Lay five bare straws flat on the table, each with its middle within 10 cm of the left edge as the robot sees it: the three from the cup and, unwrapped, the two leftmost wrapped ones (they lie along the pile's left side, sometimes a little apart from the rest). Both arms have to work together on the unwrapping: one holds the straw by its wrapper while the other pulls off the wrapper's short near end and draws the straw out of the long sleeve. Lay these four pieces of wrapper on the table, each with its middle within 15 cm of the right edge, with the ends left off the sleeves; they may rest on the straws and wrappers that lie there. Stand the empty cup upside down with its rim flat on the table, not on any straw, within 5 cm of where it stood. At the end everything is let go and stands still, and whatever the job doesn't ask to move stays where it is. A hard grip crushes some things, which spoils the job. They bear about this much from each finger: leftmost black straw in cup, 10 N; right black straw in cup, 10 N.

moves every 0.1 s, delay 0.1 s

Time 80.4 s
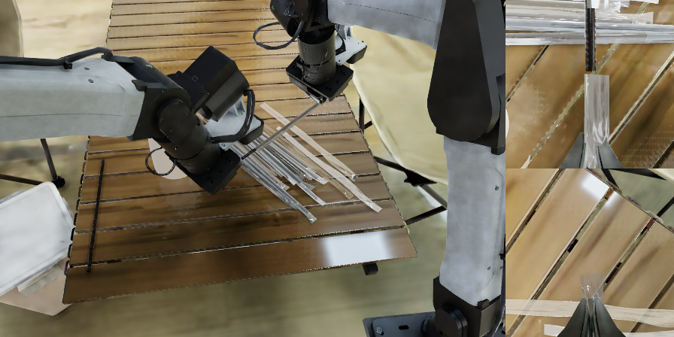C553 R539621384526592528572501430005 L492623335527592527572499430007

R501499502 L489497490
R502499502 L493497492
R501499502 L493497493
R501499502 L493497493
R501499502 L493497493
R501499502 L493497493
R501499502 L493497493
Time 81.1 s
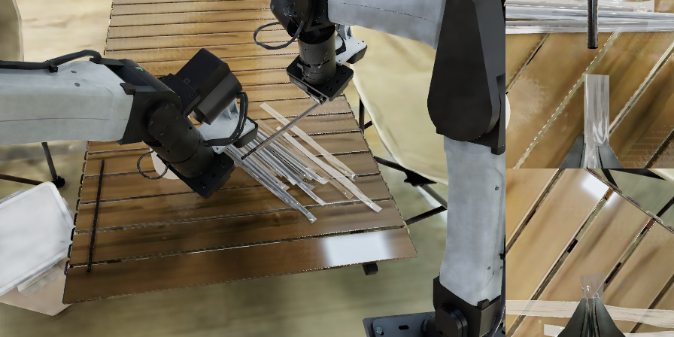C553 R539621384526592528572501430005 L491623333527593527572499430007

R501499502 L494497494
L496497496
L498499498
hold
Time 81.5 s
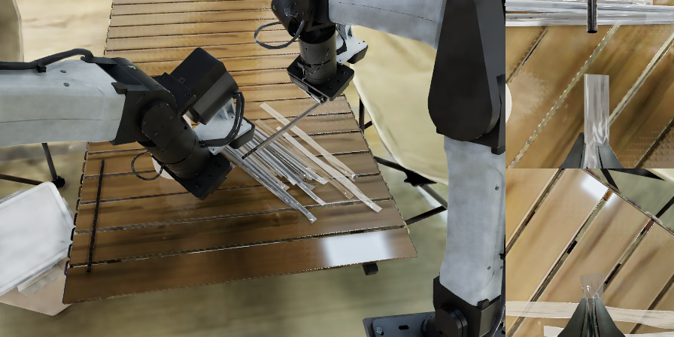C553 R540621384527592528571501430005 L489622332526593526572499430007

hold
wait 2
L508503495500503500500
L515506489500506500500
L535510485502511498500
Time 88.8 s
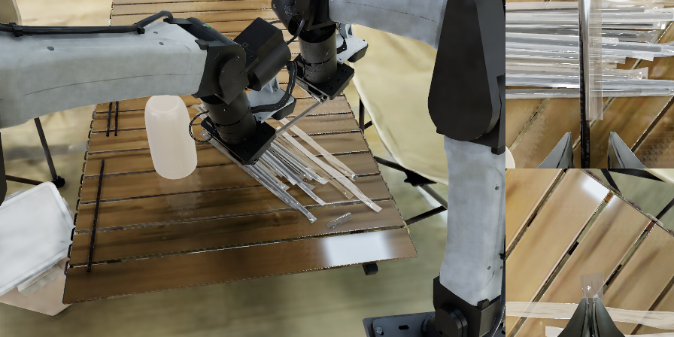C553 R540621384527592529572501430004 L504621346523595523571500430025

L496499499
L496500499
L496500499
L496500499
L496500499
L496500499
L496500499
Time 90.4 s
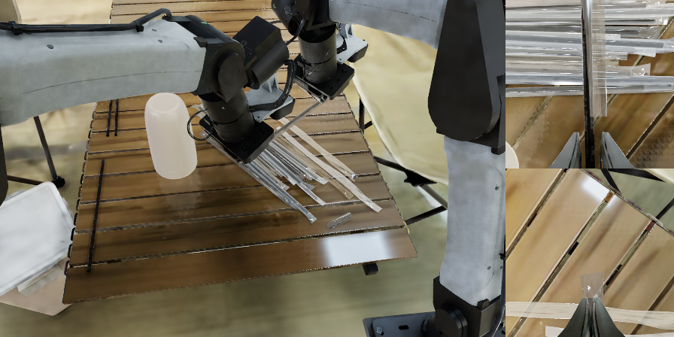C553 R540621384527592529572501430004 L503621346522595522570500429010

L500499500
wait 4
L498500497
L496499495
L486499486
L477498477
L463496463
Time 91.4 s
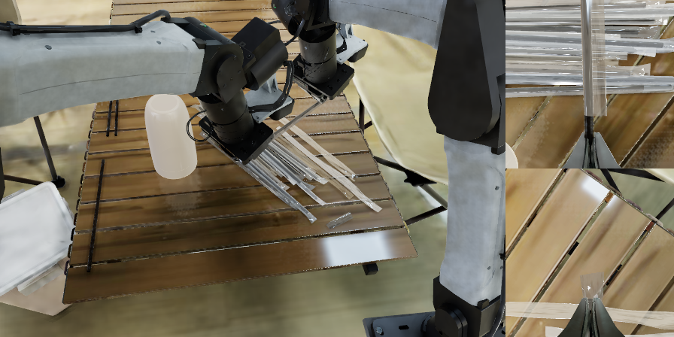C553 R539621384526592529572501430004 L503621345524594523570500429004

L452494453
R503499502 L446495447498500502500
R502500502 L449493450
L452493453
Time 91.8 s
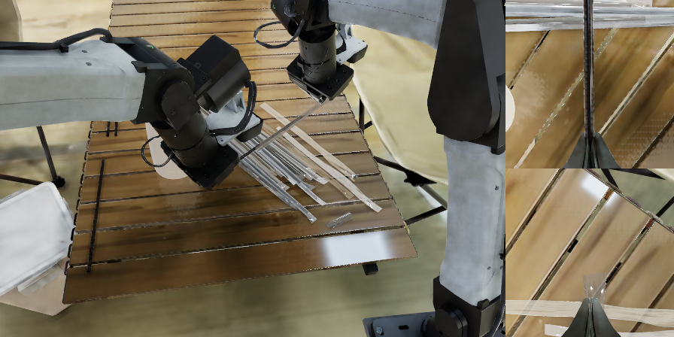C553 R539621384526592528571501430001 L489620331522595521570500429004

L453494454
L454495455
L453497455
R501500503499498499499 L457495461504498499500
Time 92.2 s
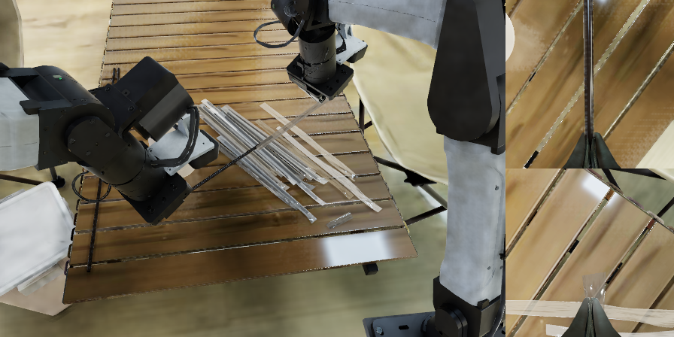C553 R539621384526592529571502430001 L474617317524594523570500429004

R501501505499497500499 L462494467508497498500
R501506517496489501499 L471489481514491494500
R501510528494481501499 L478486491518487491500
R499514541493472503499 L481485500518481488500
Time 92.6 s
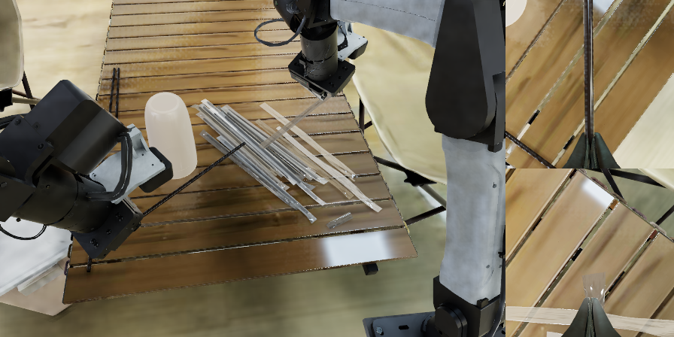C553 R541621388526592530575500433001 L464613308528590532572502431004

R497518545493465504499 L483485505517477485500
R494518546494459505499 L483487510514473483500
R491517547496456505499 L483489510512471481500
R489516547499455505499 L483496511508469482500
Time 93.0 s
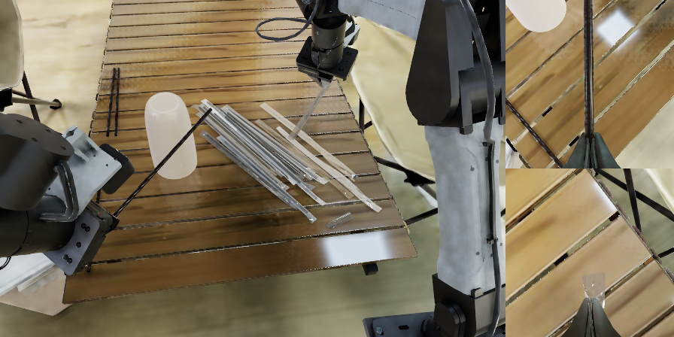C553 R544626403518594530590497457001 L458609307532580551584501446004

R488515547502454505499 L482500510505468482500
R487517540503458504499 L482509510499467486500
R487517536505462504499 L481518509494467489500
R485520523504472504499 L482527507488469495500
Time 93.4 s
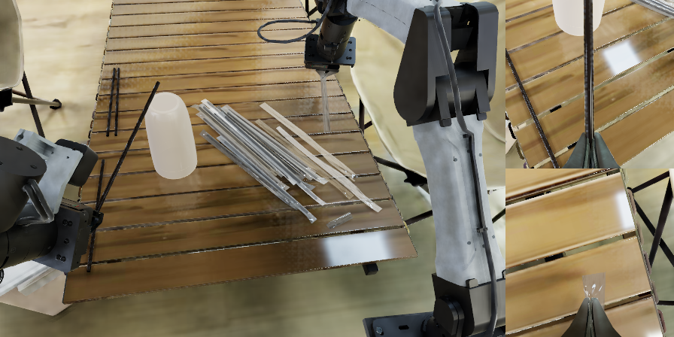C553 R545632417504594535600498494001 L453609308528575560595489471004

R484522514503480504499 L482536503484472500500
R484519508502487504499 L483542499480476506500
R486518504501492505499 L484543494479480510500
R487516501500494505499 L488540492481485510500
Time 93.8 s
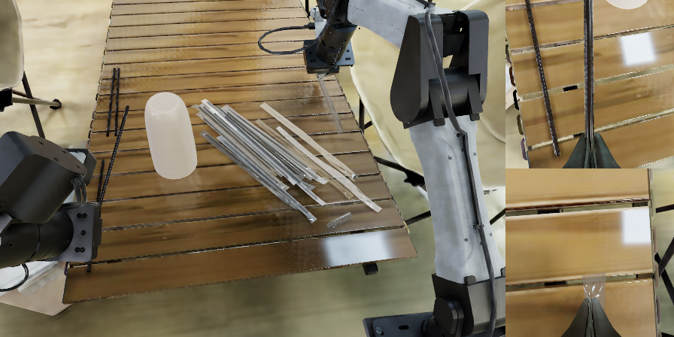C553 R545636421499592538599496511002 L450620308511586549599489497004

R488513499499496505499 L492535492485489509500
R489509499499497505499 L496529496491492504500
R489508498499497505499 L498526499497494501500
R489508498499497505499 L499521501501495499500
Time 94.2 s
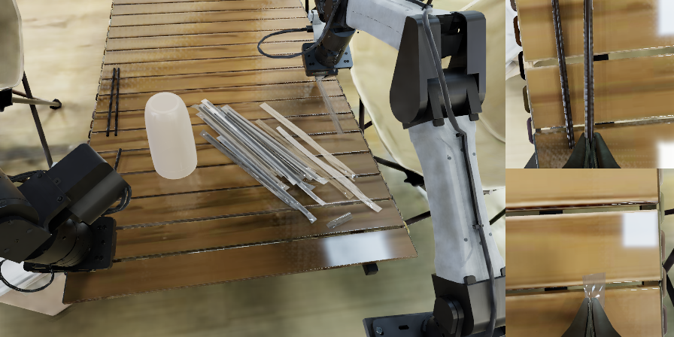C553 R544638422498592539599496513002 L447632306496595532600502506004

R490508497499498505499 L498519500501497499500
R490507497499498505499 L498511500502497499500
R490506497498498505499 L499507501502498499500
R490504498499498505499 L497505499
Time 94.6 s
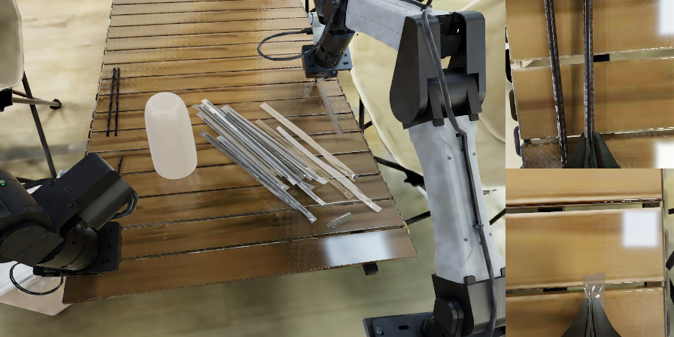C553 R544639422498592538599496513002 L448636306496595532600501508004

R490503499499498505499 L496505498
R489503499499498505499 L495506497
R489503499499498505499 L495506497
R489503499499498505499 L495506497
R490503499499498505499 L495506497
R490503499499498505499 L494506496
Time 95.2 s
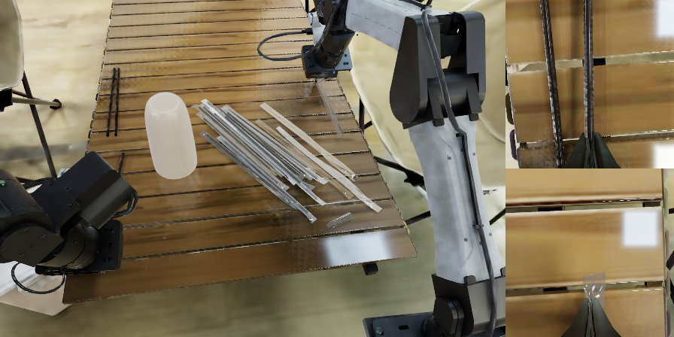C553 R544639422498592538599497513002 L448636307497595533600500508004

R490503499499498504499 L495504497
R491503499499498504499 L497502499
R491503499499498504499 L497500500
R491503499499498504499 L497501500
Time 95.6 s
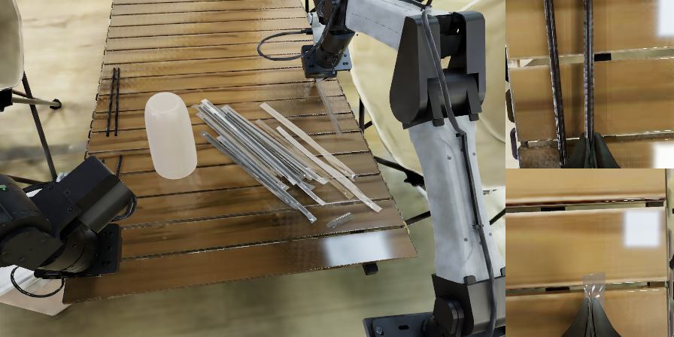C553 R544639421497592538599497514001 L447637306497595532600501509004

R492503499499498504499 L497501500
R492503499499498504499 L497500500
R492503499499499504499 L497500499
R492503499499499503499 L497500499
R492503499499499503499 L497500499
R492503499499499503499 L498500499
R492503499499499503499 L498500499
R493503499499499503499 L498500500
R494503499499499503499 L497500500
R494503498499499503499 L498500500
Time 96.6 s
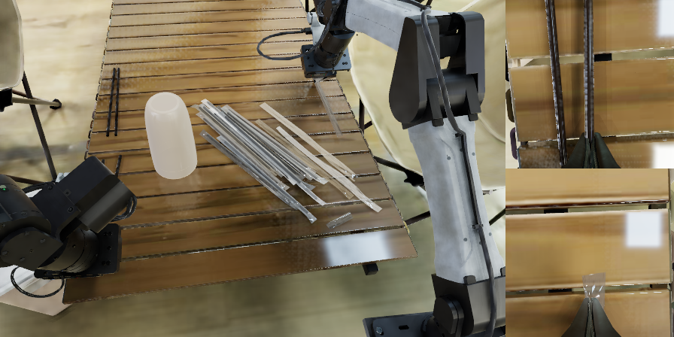C553 R543639422496592538599498514001 L447637306497595532600501509004

R494503498499499503499 L498500500
R494503498499499503499 L498500500
R494503498 L498500500
R494503498 L498500500
R494503498 L498500500
R494503498 L498500500
R494503498
R495503498
R497503498
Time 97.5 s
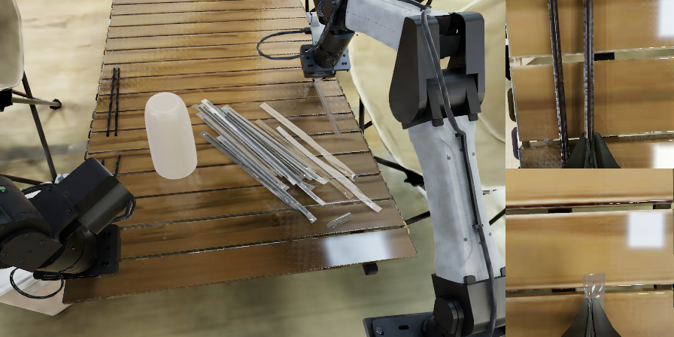C553 R543639422495592538599500515001 L447637306496595532600501510004

R499503499
R499503499
R500503499
R500503499
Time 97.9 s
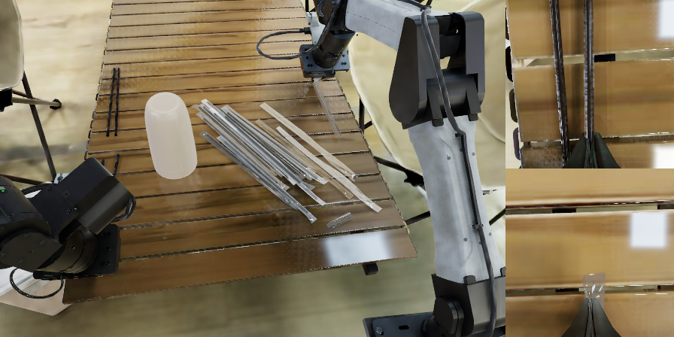C553 R542639422494592538599501515001 L447637306496594533600501510004

R500503499
R499503499
R499502499
R500503499
R501503499500500500519 L500500500500500500512
R501502499500500500519 L500500500500500500512
R501503499500500500514 L500500500500500500508
hold
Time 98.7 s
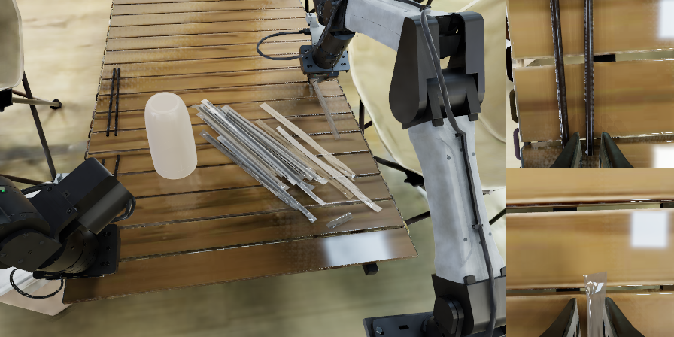C553 R542640421493592538599501515019 L447637306496594533600501510015

hold
hold
R500493499 L500493499
R500484498 L500487498
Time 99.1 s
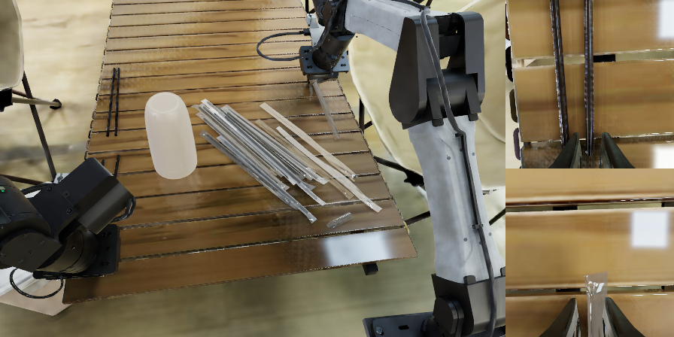C553 R542640421493592537599501515019 L447637306496594533600501510015

R498467494 L503472498500501500500
R496451490500498500500 L506458499500503500500
R479443480500493501500 L519453504499513500500
R463438470500488502500 L527456506497523501500
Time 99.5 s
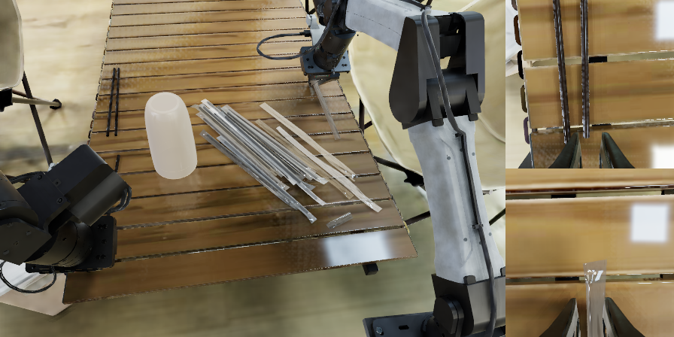C553 R542639419494594534599501515019 L448629306498594534600499508015

R442446456499481504500 L541467510496538502500
R430458446498477505500 L553474514495549502500
R428472439497474506500 L560479517498555501500
R430479440497474506500 L564478519500557499500
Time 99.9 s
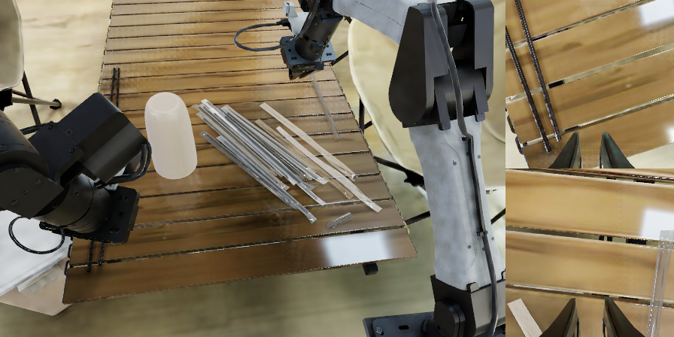C553 R525628407485594530595505532019 L459617312507594532598501478015

R432482444499474508500 L555481515502549497500
R432480448502475510500 L547483512503540496500
R435487449502476511500 L532489505503527496500
R437492452501477512500 L522493502502518496500
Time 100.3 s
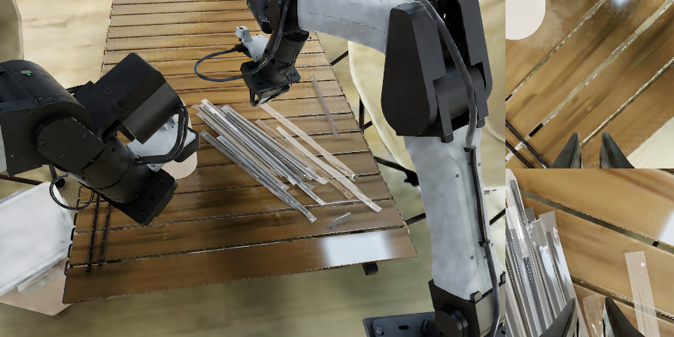C553 R505630387475595517583512554019 L472613317518594528580502440015

R450495464501482511500 L516495501501511496500
R463495475501486510500 L514495502500507496500
R479489489502492507500 L513495502500506496500
R488485497503495506500 L513495503500505496500
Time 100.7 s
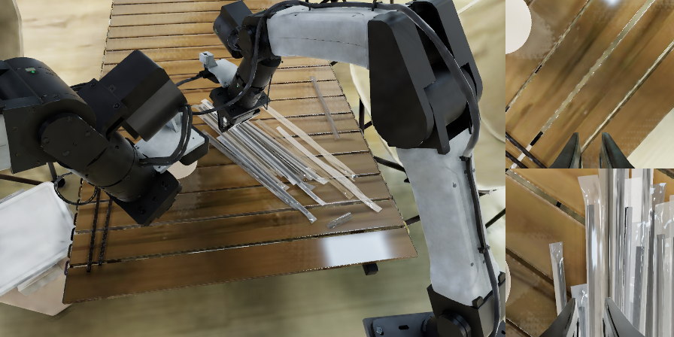C553 R491634374466593508571520567019 L473613317520594526575503434015

R493484500503497504500 L513495503500504496500
R494484499503498503500 L513495503500504495500
R496485499503498503500 L513495503500504495500
R496485499503498503500 L513494503500504495500
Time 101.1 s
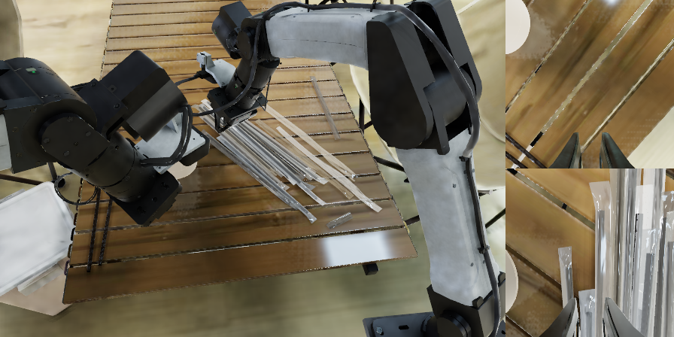C553 R490634374464593508570521568019 L473613317520594526574503433015

R496485498502498503500 L513495503500504495500
R496484499502498502500 L513494503500503495500
R496484499502498502500 L513495503500503496500
R496483499503498502500 L513494503501503496500
R496483499503498502500 L512494504501503496500
R496484499503498502500 L512494504501503496500
R496484499503498502500 L512494503500503495500
R496484499503498502500 L512494503500503495500
R496484499503498502500 L512494504501503496500
R496484499503498502500 L512494503501503496500
R496484499502498502500 L512495503501503496500
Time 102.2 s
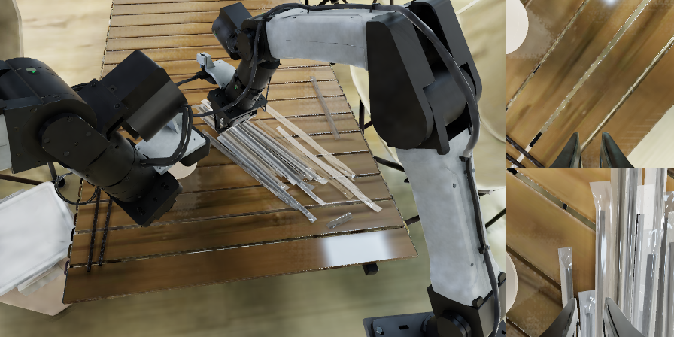C553 R489635374463593508570521568019 L473613316520594526574502433015

R497485499502499502500 L512494504501503496500
R498488500 L512494504500503496500
R498491499 L512494503500503495500
R499493499 L512494504501503496500
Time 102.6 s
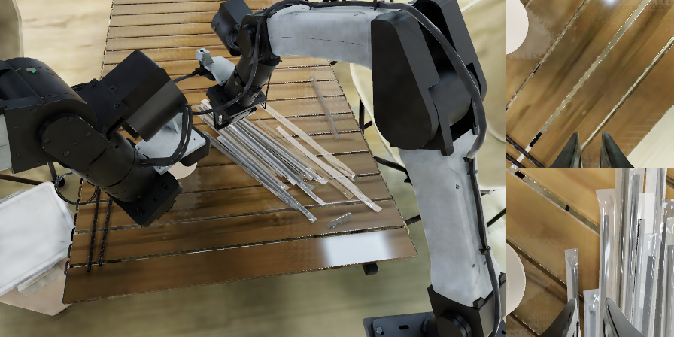C553 R489632374462592510569521569019 L474613316521594526574502433015

R499493499 L512495503501503496500
R499494499 L512495503500503496500
R499493499 L512495503500503496500
R497496499 L512495503501503496500
R495498498502500500500 L512495503501503496500
R490503497504501498500 L512495503500503496500
R486508496505502496500 L512495503500503496500
R486512497505503495500 L512495503500503496500
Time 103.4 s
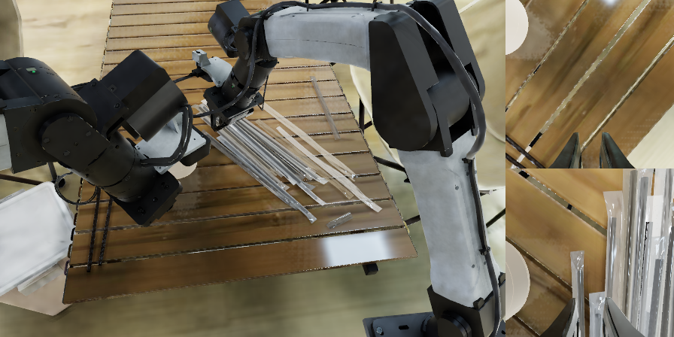C553 R487633373462592510568520571019 L474613316521594526574502433015

R489515500505505495500 L512495504501503496500
R495518504503506496500 L512495504501503496500
R500522507502506497500 L511495503501503496500
R502525506500505497500 L510495502500503496500
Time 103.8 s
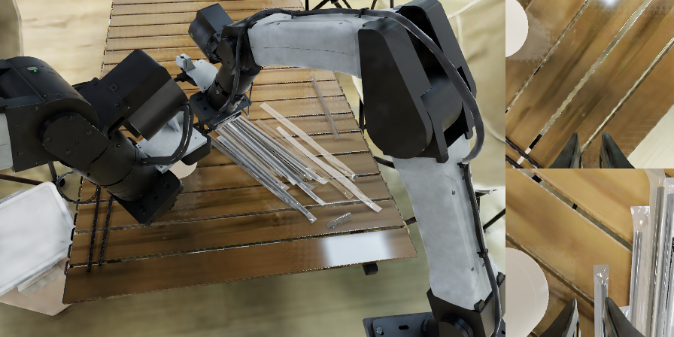C553 R482633371464592516568514572019 L474613317521594526574502433015

R502527505499504497500 L510496502500503496500
R501527503498504496500 L509496502500503496500
R502525502498503496500 L509496502500502497500
R502522502498503497500 L509496503501502497500
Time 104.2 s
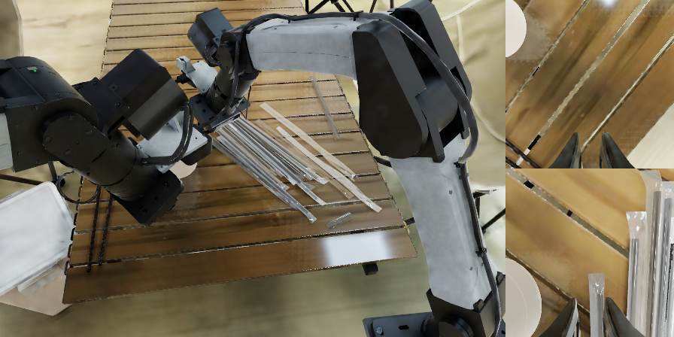C553 R482635373464592517569513571019 L474613317522594526573502432015

R502518502498503497500 L509496503501502497500
R501517502498503498500 L508496503501502497500
R502517501498503497500 L508496503500502497500
R502517501498503498500 L508496503500502497500
R502516501498503498500 L508496503501502497500
R502517501498503497500 L508496502500502497500
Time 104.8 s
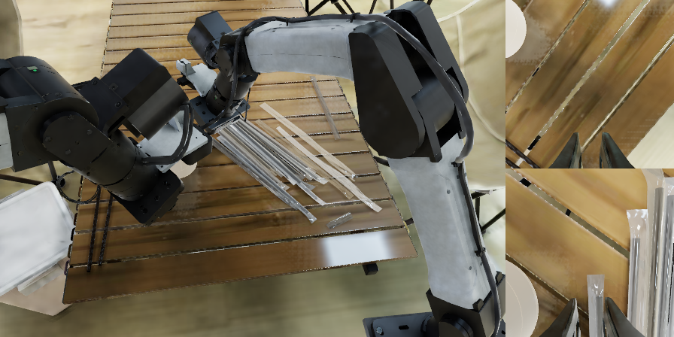C553 R482636373465592517569513571019 L474613317522594526573502432015

R502517501498503497500 L508496502500502497500
R502517501498503497500 L508496502500502497500
R503517501498503497500 L508496502500502497500
R502517501498503497500 L508496502500502497500
R502517501498503497500 L507497502500502497500
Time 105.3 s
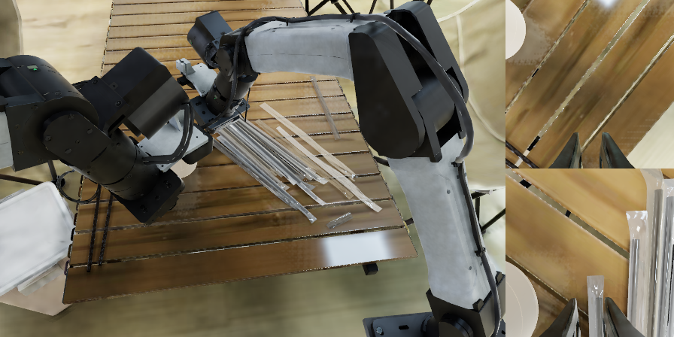C553 R481636373465592518569513571019 L475612317523594526573501432015

R502517501498503497500 L505498502
R502517501498503497500 L503500501
R502517501498503497500 L502500501
R502514501498502498500 L502500501
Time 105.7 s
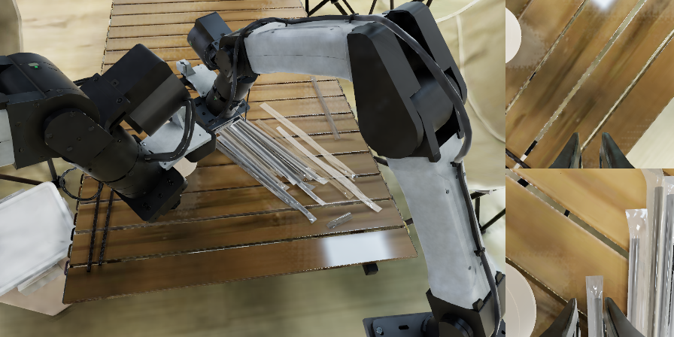C553 R482638373466592517570513570019 L476612317525594525572500431015

R501506501
R500501502
hold
hold
hold
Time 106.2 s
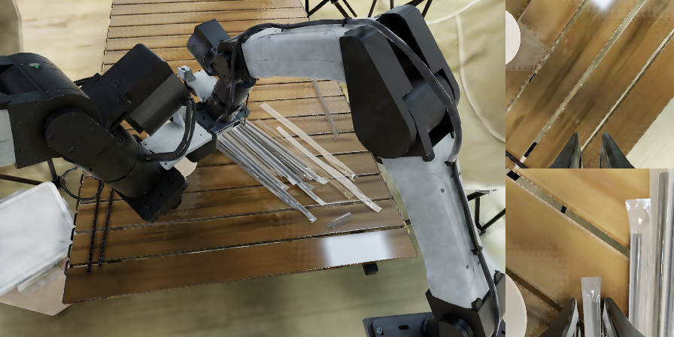C553 R482640373467593516571513569019 L477612317525593525572499431015

hold
hold
R500501501500501500481 L500500500500500501510
R500501501500501500481 L500500500500500501510
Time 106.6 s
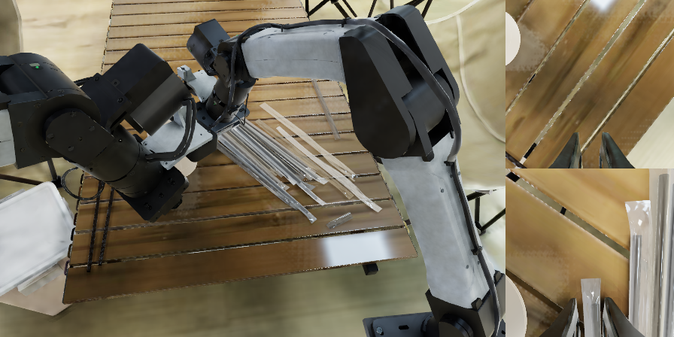C553 R482640373467593517571513569013 L477612317525593525572499430018

R501501500500500500493 L500499500500500500506
R501501500500500500494 L498499500
R501501500500500499494
hold
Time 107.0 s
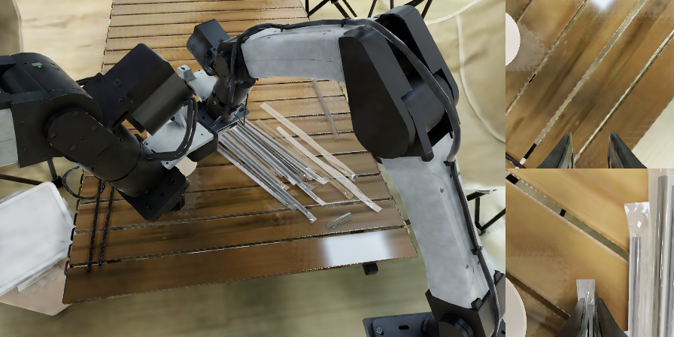C553 R482640373467593517571513569007 L477612317525593525572499430025

hold
hold
R501496499499501499494
R502491498497502498494
R504479497496504496494
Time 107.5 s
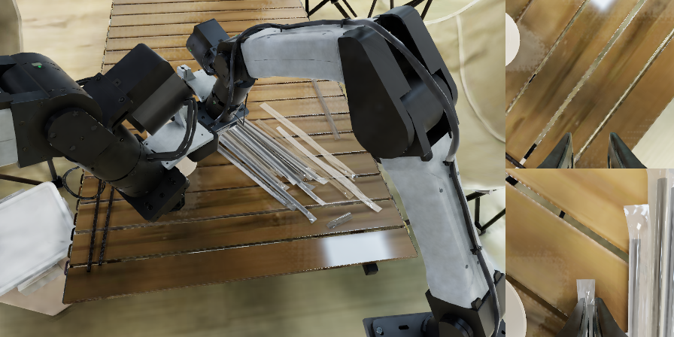C553 R482640374467593517572513569007 L477612317525593525572499430025

R507467496494506495494
R516456497494507494494
R525452496493508494494
R543461496492516492494
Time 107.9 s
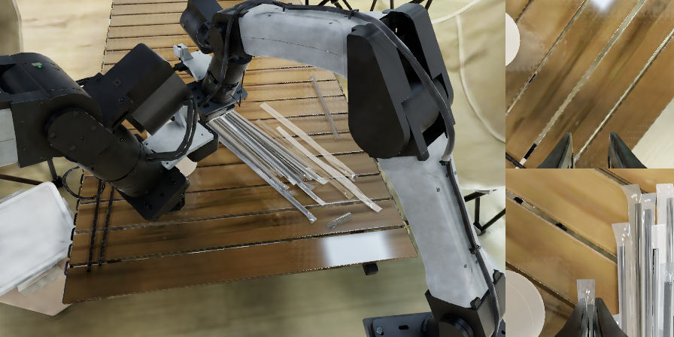C553 R481629375469594517575513565007 L477612317525593525572499430025

R557468498491525491494
R571476503492538490494
R576473507496548491494
R577473506500554491494
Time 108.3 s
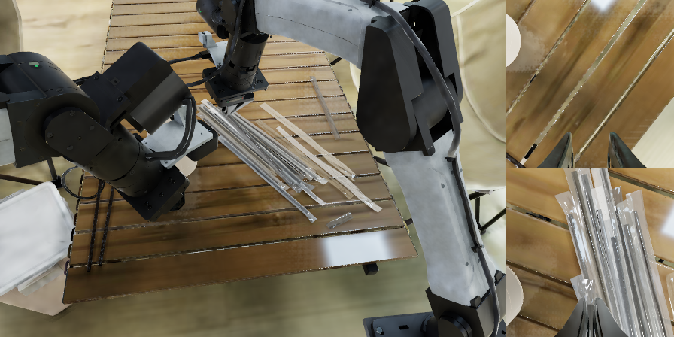C553 R494625377482597515589510544007 L477611317526593526572499430025

R578476505502556491494
R577480506505558492494 L500501499
R578482506507559492494
R578482506510558493494 L506502506
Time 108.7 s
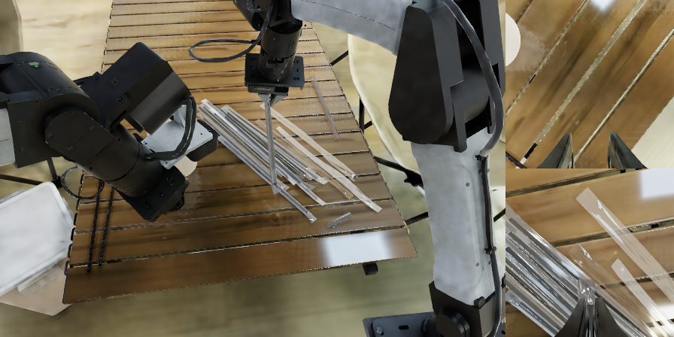C553 R515623381500598520600502492007 L477611317525593525572499430025

R576480506512557493494 L511503512
R563479504513547494494 L524506524
R551479503512538495494 L534510534
R533481499509524496494 L540511541
